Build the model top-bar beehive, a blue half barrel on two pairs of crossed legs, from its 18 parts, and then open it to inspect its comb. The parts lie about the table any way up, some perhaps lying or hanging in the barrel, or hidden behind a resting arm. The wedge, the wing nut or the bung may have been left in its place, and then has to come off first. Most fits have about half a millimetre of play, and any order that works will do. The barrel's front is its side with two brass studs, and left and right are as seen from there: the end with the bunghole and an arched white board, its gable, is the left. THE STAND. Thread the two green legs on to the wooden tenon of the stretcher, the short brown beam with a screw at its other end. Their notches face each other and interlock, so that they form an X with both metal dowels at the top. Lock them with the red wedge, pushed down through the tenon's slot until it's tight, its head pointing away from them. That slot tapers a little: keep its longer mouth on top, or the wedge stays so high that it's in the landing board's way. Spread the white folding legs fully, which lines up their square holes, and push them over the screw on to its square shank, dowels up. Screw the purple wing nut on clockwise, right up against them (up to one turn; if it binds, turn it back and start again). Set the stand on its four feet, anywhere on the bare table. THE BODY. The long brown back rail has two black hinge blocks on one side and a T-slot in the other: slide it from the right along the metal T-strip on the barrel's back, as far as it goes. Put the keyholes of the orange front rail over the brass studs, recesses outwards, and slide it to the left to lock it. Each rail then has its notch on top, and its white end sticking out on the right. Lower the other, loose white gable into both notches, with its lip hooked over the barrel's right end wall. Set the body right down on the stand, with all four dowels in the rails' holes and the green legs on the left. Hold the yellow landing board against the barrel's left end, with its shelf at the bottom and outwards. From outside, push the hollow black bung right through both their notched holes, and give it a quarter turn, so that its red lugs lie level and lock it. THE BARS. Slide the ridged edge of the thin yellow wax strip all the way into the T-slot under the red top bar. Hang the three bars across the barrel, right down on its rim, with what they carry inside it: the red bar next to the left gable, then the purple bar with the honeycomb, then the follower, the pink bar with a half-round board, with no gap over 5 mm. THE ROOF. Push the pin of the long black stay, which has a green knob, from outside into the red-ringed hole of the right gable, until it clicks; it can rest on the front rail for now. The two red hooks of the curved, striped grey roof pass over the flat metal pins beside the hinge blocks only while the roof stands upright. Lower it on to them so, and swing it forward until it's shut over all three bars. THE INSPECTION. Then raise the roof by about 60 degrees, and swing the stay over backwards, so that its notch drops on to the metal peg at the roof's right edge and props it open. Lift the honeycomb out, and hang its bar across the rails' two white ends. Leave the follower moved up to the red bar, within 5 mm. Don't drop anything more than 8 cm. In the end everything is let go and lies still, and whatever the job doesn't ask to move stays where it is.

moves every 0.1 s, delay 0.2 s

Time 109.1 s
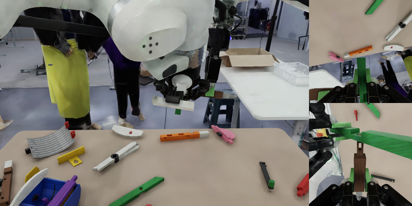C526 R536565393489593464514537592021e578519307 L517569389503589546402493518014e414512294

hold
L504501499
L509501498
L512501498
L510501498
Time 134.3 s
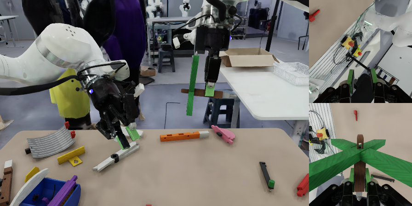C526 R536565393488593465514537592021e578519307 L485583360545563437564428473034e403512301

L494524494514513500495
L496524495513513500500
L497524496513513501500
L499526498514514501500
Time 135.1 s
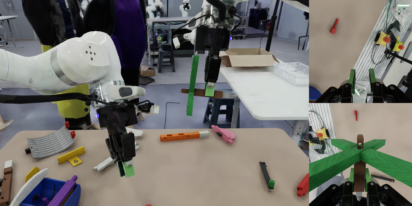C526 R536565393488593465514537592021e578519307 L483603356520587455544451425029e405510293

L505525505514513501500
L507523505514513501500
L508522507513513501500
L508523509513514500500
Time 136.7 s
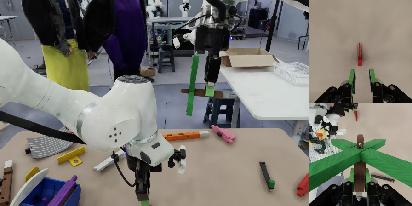C526 R536565393488593465514537592021e578519307 L492630365505600500497500400029e410512295

L502504501
L501502500
hold
hold
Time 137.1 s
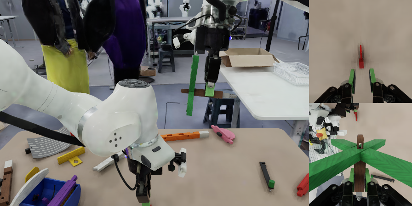C526 R536565393488593465514537592021e578519307 L493632365505600501495501400029e411512296

L500508501500501500500
L500514501
L500513501
L500510501
L500507500
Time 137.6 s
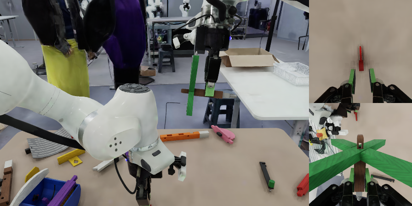C526 R536565393488593465514537592021e578519307 L493636365505600500494501400029e412513298

L501509500
L501507501
L500506501
L501506501
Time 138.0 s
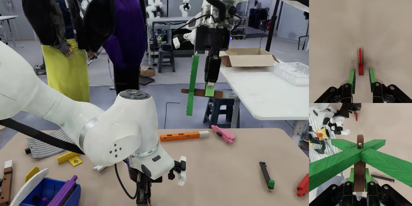C526 R536565393488593465514537592021e578519307 L493639365505600501494501400029e412513300

L501508500
L501508501
L500504501
hold
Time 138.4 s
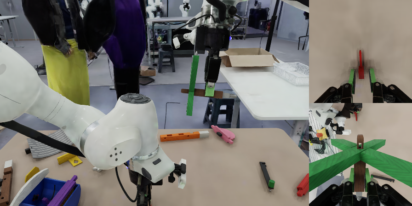C526 R536565393488593465514537592021e578519307 L493641365505600501494501400029e413514301

L500500500500500501471
L500500500500500501471
L500500501500500501474
L500500501500500500483
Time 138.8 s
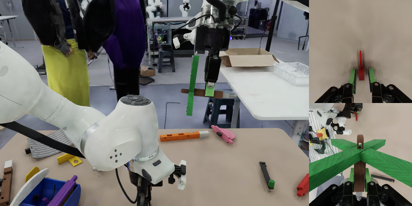C526 R536565393488593465514537592021e578519307 L493641365505600501494501400017e413514301

L500501501500500500490
L501501500500500500490
L501501500500500500490
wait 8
L499487501499498500490
L498474501498495499490
L495468502496489498490
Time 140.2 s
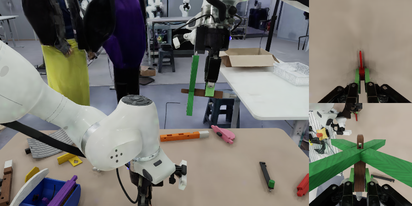C526 R536565393488593465514537592021e578519307 L493641365505600501496501400010e413514300

L492474501495484498490
L492482503494482498490
L494481504494482497490
L495478503494483497490
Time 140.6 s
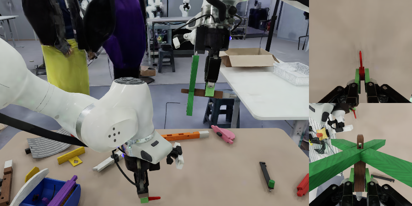C526 R536565393488593465514537592021e578519307 L491631367508600496518494402010e410512296

L495478502494483497490
L497480502494482498490
L497480503494482498490
L497479503494483498490
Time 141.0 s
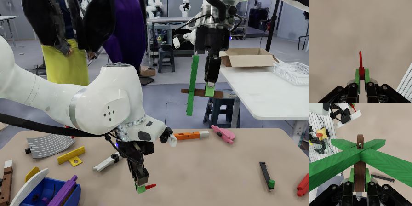C526 R536565393488593465514537592021e578519307 L489623369513599490543485411010e408511294

L497478504493483497490
L498477504493483497490
L499477504493483497490
L500477503492483497490
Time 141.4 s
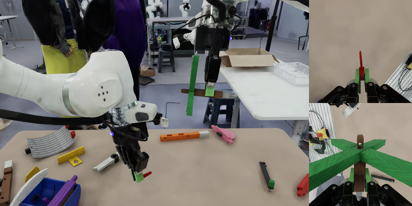C526 R536565393488593465514537592021e578519307 L487615371520597485564476427010e406510293

L499477503492483497490
L500477504492484497490
L501476504492484498490
L502476504491484497490
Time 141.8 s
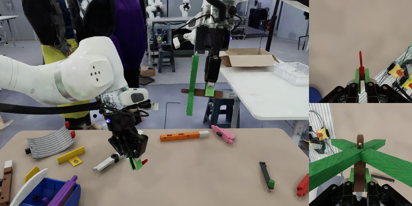C526 R536565393488593465514537592021e578519307 L487607373528594480580466450010e405510293

L502476505491484497490
L502477505491484497490
L503477504491484497490
L504478504490484497490
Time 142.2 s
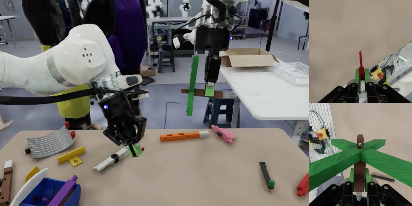C526 R536565393488593465514537592021e578519307 L487598376536590476588459477010e404510293

L503479504490484497490
L504477505490485496490
L505477505489485496490
L506476505489485496490
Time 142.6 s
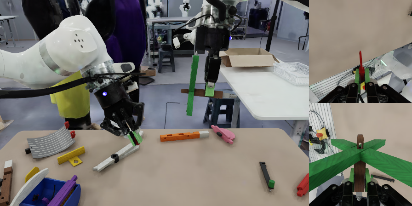C526 R536565393488593465514537592021e578519307 L488590379546585473589454505010e403510294

L507476506489486496490
L507476505489486496490
L507476506488486496490
L508475506488486496490
